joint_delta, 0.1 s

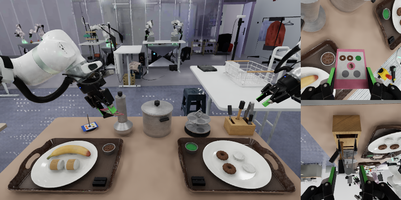R joints -19 41 -16 -61 48 74 60, 654 -564 182, 0 68 -74, -100 2 1, 52. L joints -17 -10 3 -122 -30 115 28, 483 173 220, -1 -46 -89, -49 -77 40, 64. Camera -102 -24 555, 90 3 -43, 3 -100 -2

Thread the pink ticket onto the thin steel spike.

L522489550468460535654460
